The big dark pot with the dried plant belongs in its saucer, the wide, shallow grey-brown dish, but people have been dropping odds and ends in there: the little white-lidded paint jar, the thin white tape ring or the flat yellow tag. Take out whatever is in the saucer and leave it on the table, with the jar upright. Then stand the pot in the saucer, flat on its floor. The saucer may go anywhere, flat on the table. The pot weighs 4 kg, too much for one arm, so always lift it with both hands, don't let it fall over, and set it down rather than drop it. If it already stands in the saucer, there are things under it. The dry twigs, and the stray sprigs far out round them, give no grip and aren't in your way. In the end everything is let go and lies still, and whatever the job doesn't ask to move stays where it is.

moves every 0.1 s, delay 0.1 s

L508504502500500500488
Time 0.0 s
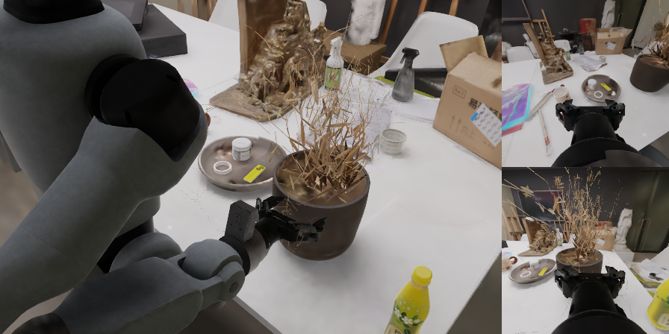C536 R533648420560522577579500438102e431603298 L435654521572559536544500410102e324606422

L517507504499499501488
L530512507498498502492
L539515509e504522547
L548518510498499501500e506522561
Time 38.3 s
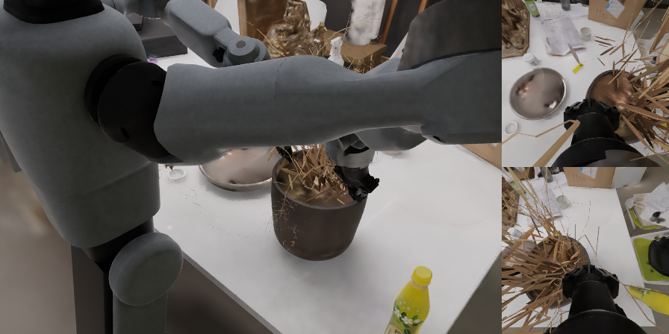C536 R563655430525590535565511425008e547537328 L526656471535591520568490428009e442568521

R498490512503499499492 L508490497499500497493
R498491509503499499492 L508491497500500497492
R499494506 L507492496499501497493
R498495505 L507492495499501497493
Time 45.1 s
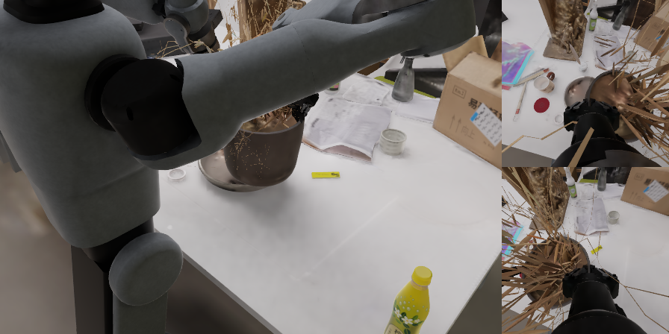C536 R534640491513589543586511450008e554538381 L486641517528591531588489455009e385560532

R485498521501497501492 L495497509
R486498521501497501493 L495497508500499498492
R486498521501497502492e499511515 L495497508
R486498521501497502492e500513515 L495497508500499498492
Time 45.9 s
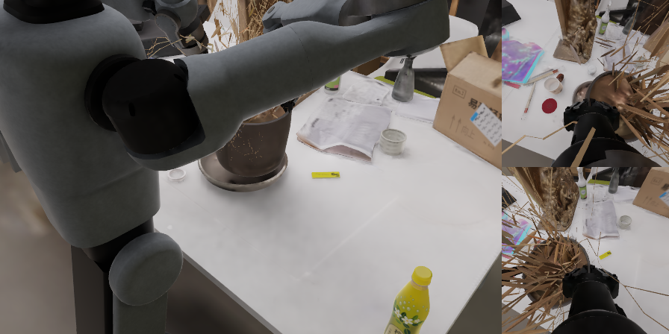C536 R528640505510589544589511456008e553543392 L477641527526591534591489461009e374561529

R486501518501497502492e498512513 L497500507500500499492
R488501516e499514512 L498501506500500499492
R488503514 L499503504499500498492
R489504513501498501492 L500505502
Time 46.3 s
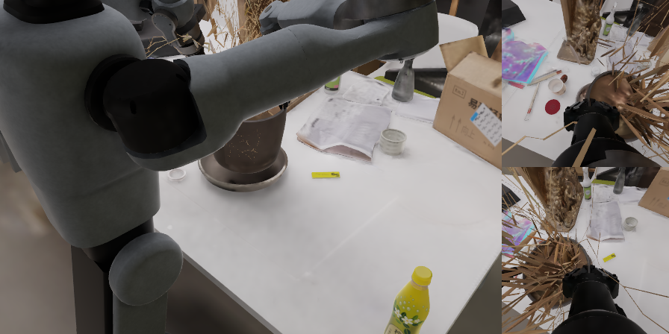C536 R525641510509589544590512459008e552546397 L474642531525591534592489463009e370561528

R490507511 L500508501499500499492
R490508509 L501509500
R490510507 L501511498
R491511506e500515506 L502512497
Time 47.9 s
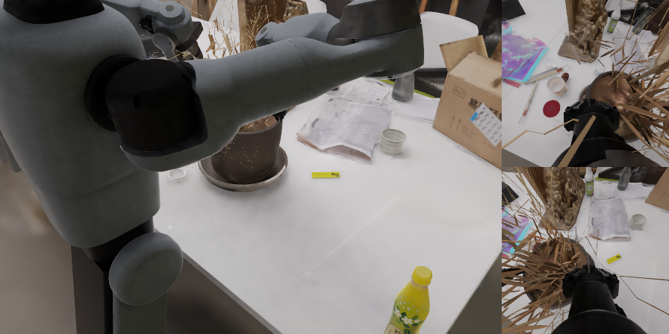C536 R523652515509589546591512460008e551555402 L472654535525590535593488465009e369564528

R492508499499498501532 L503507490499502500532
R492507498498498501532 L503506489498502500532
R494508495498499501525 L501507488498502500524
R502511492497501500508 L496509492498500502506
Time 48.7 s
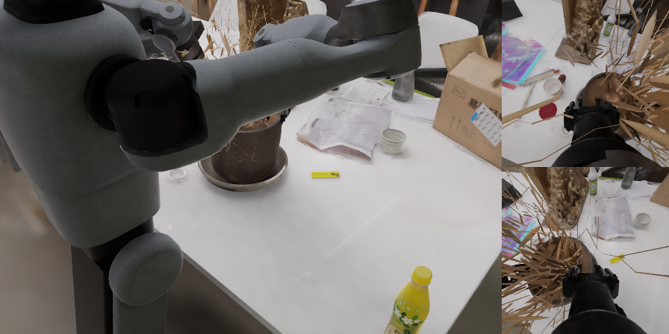C536 R521654515506589546591513461038e551556403 L475653535528589536592486463041e369564528

R502502499 L493510493498500503500
L493510493498501502500
L494509494
L494509494
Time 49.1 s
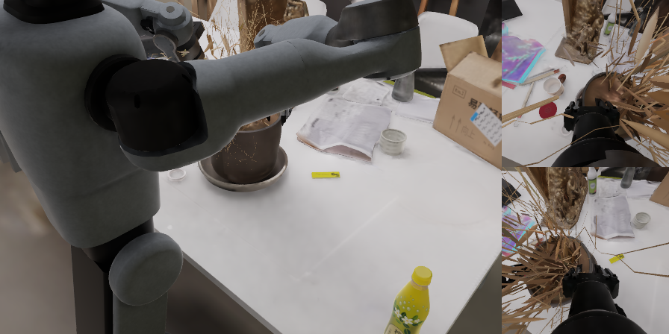C536 R521654515507589545591513461038e551556403 L475653534528589536592486464041e369564528

L494509494498500503500
L494508494498500503500
L494508494
L495506497
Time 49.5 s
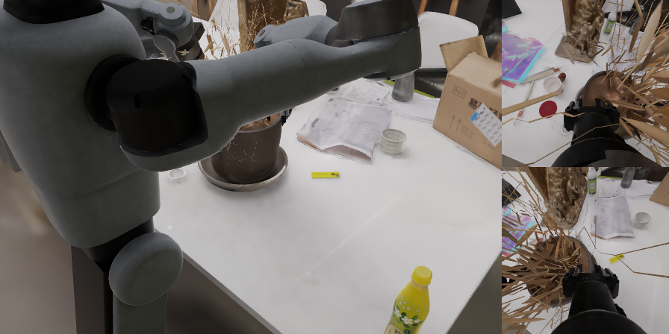C536 R521654515507589545591513461038e551556403 L475654533527590535592486464041e370565528

L496503500
L497502501
L498501501
L498501501
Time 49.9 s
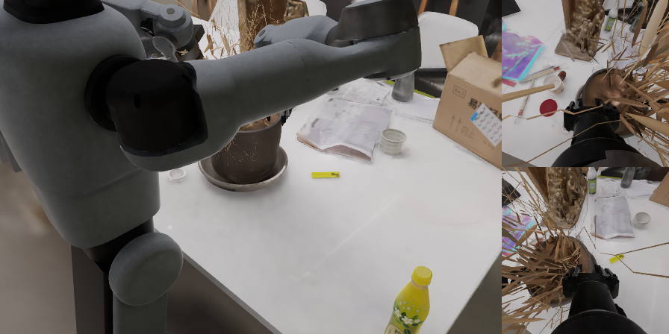C536 R521654515507589545591513461038e551556403 L474655532526590534592487463041e370565528

L499500501
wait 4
R503492499 L497493502
R506485497 L494485503
R512472495 L488473504
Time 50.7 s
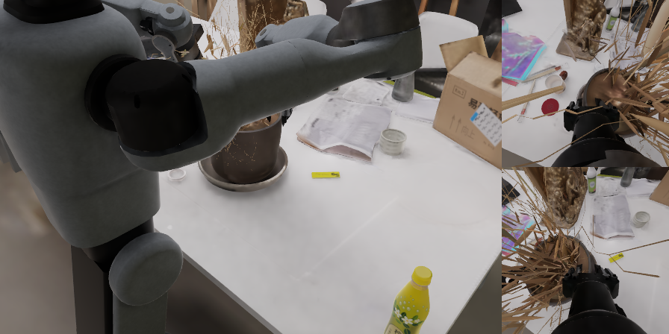C536 R522653514507589545591513461038e552555402 L472654533525591534592488464041e368564527

R515465492 L483466503
R518462490 L481464502
R518464488 L481465501
R514472489 L484473501
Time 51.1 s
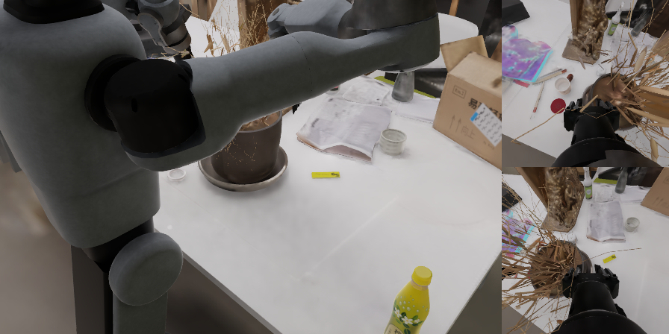C536 R529641510506589545591513461038e553549395 L464641534525591534593488464041e358563523

R511479492 L488480501
R504489496e498487494 L493489499
R500494500e497490499 L499495500
R498498501
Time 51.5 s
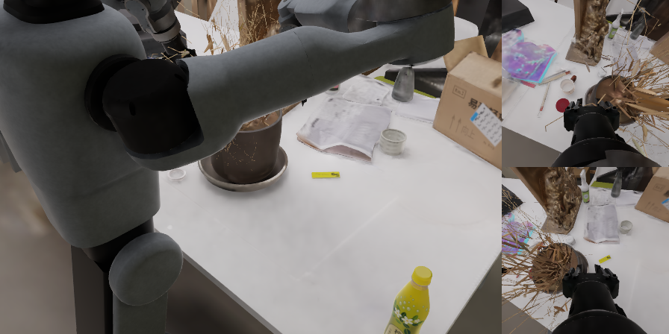C536 R533634507507589545591513460038e554544389 L460635535525591534592487464041e352563520

R497499501
R497499501
R497499501
R498499501
hold
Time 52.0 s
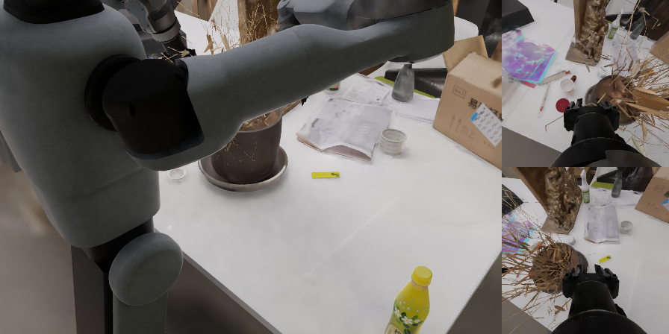C536 R533634507507589545591513461038e554543389 L460635535526591534592487464041e352563520

hold
hold
hold
hold
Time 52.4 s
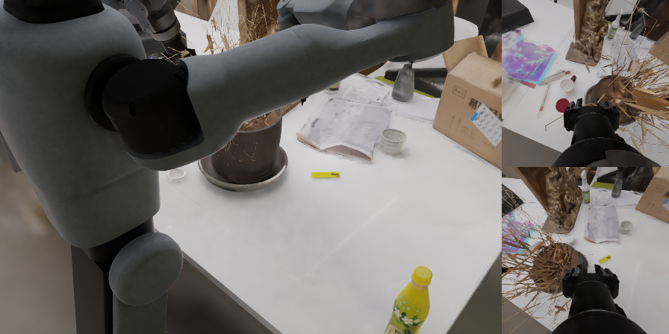C536 R532634507507589545591513461038e554543389 L460635534526590534592487464041e352563520

hold
hold
hold
hold
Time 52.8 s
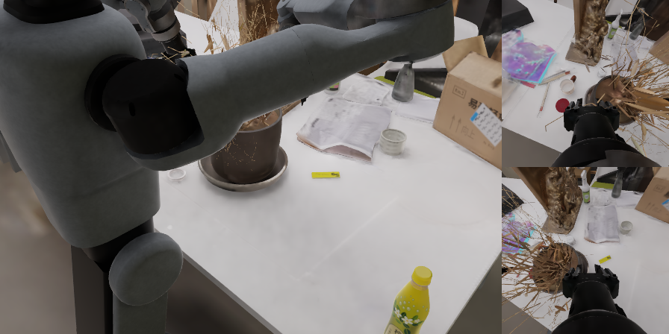C536 R532634507507589545591513461038e554543389 L460635534526590534592487464041e352563520

hold
hold
hold
hold
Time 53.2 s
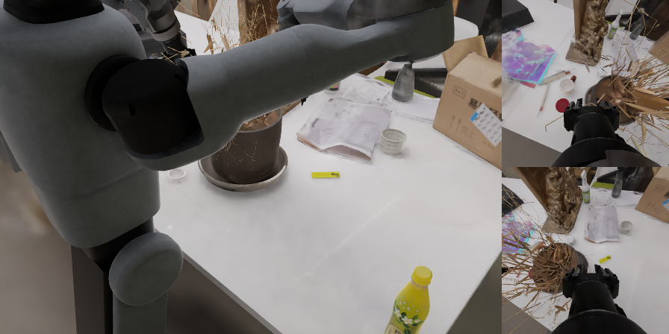C536 R532634507507589545591513461038e554543389 L460635535526590534592487464041e352563520

done
